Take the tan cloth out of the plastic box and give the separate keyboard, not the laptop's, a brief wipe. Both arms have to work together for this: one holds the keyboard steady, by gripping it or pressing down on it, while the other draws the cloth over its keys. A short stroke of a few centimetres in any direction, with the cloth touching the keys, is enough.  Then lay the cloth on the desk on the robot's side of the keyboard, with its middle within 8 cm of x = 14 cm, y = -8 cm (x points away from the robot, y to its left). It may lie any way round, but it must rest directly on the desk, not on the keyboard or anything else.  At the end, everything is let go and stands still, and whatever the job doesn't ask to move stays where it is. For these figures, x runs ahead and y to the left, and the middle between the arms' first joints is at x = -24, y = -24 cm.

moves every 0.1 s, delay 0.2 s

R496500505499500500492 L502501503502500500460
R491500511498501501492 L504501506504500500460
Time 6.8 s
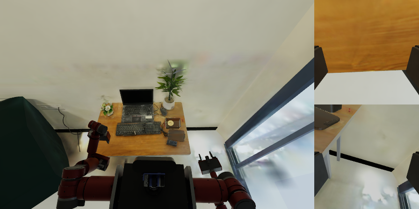C552 R610783340498539592595471515078e611748208 L394782363500600497600500497078e391759319

R481498522496501502500 L508502511507499500460
R474497531494502503500e533535550 L512504515511499500460
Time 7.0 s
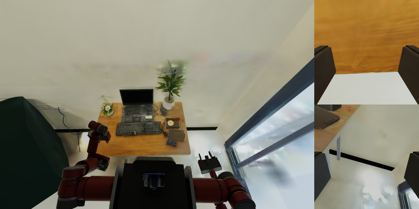C552 R609783342498541591595471515072e612750210 L395782364500600499600500497052e391759319

R465494542494502503500e525546573 L516505519514499500470
R460494549493502503500 L518506522516499501490
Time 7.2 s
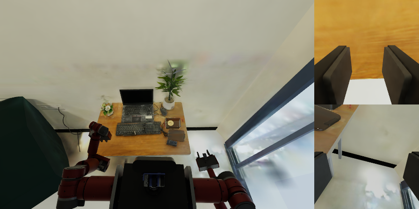C552 R605784346500546589596475513071e616756218 L397783367500600506600500497020e392760318

R454491556492503504500 L520507525518499501500
R450490560491503505500e464528607 L522507526519499500500e512516478
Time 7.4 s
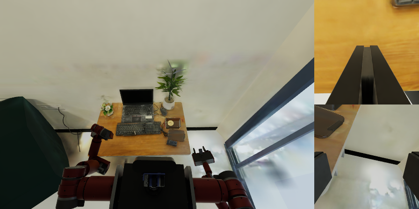C552 R598784355501552585597478513070e619765234 L400784372499598518600501499000e392763315

R447489563491503506500e464510608 L523508526519499500500e514516475
R449489565491504505500 L525508527519499500500
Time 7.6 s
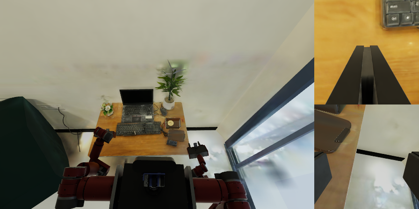C552 R591785363502557582597480512070e613772248 L404784377499596529600501499000e393765312

R448490563491505506500 L523508526519499501500
R449491561490504506500 L522509526519499501500
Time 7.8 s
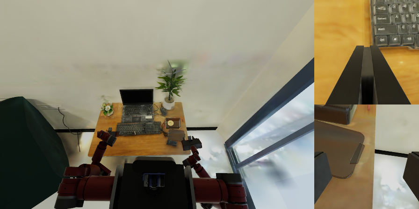C552 R580784376501564577598485511070e607775271 L409785384499590544600501501000e396768307

R454492555490504505500e466463569 L521509524518500501500
R457491551492504504500e470458560 L519508521516499501500
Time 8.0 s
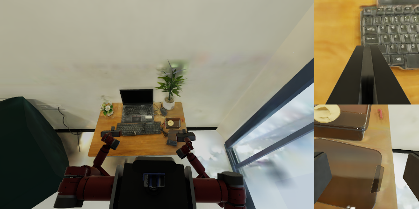C552 R567784393501572570599492507070e594770293 L415787392498580561600501502000e397772300

R465493544493503503500 L516507518513499500500
R470493536494502503500 L514507515511500500500
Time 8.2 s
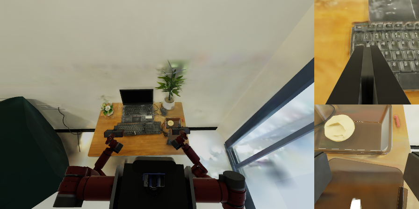C552 R558783404500577564600496505070e587762307 L419788398497570571600501503000e397774296

R479494525496501502500 L509505510508500501500
R486495516498501501500 L506504505504499501500
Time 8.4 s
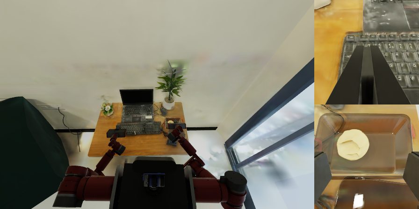C552 R551783412499580560600499503070e582753316 L423789402497563578600501504000e398775293

R494497508 L503502503
R498498503
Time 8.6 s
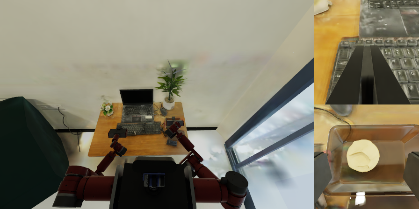C552 R547782417499582557600500502070e579748321 L424789404496559581600501504000e399775291

hold
hold
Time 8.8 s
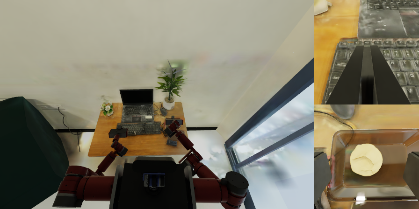C552 R546781418499582557600501502070e578746322 L425790404496558581600501504000e400775291

hold
R500504503 L501503501500500499506
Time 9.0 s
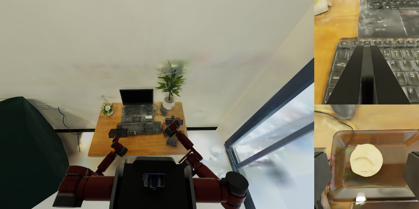C552 R546781418499582557600501502070e578745322 L425790404496558581600501505000e400775291

R499509505 L501506502
R499515507500499500500 L500510502
R499518509 L500513503
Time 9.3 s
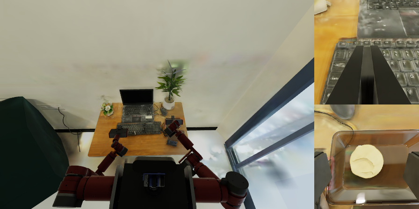C552 R546783419499582557600501502070e578745322 L425790405496558581600500504000e400775291

R500520508 L500512503
R500520507 L500511502
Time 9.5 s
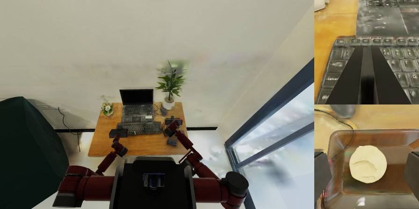C552 R546786421498582557600501502070e578745323 L425793405496558581600500504000e400775291

R500521506 L500508501
R500521506 L499505500
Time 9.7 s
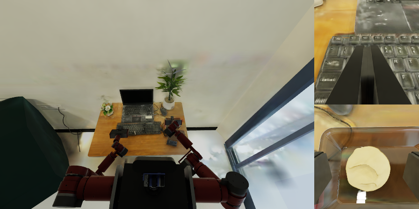C552 R545791423498582557600501503070e577744323 L425795406496558581600500504000e399775291

R500517504 L499503500
R500511502
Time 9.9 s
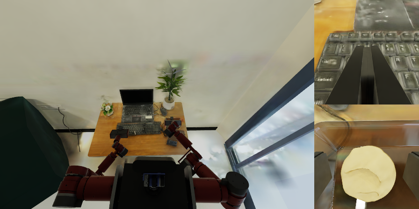C552 R545795424498582557600501502070e576743323 L425797406496558581600500504000e399775290

R500505501499499500495
R501501500499499500495
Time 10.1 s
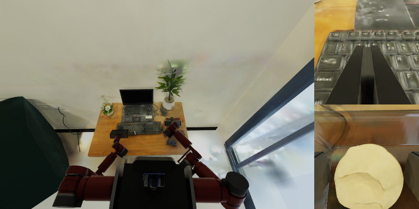C552 R545798425498582557600501502070e576742323 L425797406496558581600500504000e399775290

R501499501500500500492
R500500501501500500492
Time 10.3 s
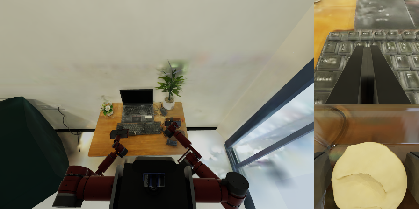C552 R545799425498582557600501503067e575742324 L425797406496558581600500505000e399775290

R500500500500500500492
R501501499500500500492
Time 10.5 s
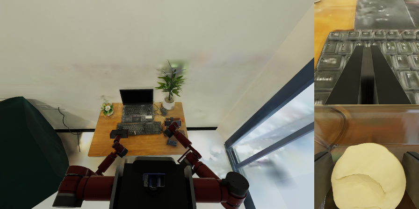C552 R545799425497582557600501503062e575742324 L425797406496558581600500505000e399775290

R500500500500500500492
R500501500500500500495
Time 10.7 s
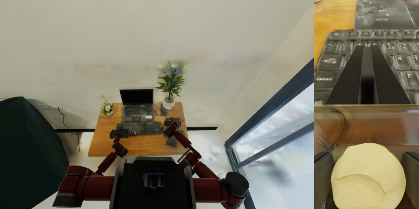C552 R545799425497582557600501503060e576742324 L425797406496558581600500505000e399775290

R500500500500500499495
R501494499500500500506
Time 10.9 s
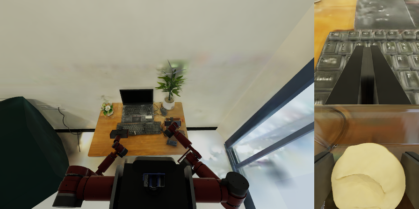C552 R545799425497582557600501503059e576742324 L425797406496558581600500505000e399775290

R500488498 L500501500
R500478496
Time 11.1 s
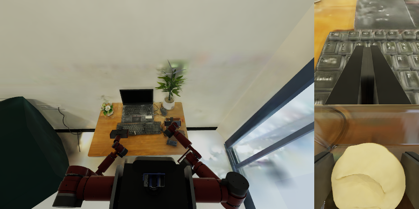C552 R545798425497582557600501503059e576742324 L425797406496558581600500505000e399775290

R499468494
R494469494
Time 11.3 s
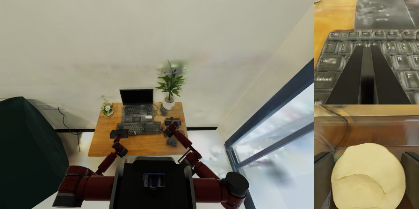C552 R545796425497582557600501503059e576743324 L425797406496558581600500505000e399775290

R490473494e501494505
R492485496e502495504
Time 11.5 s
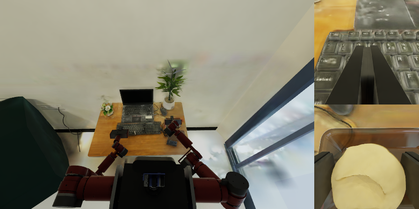C552 R545790423497582557600501503059e577743324 L425797406496558581600500505000e399775290

R500495501
hold
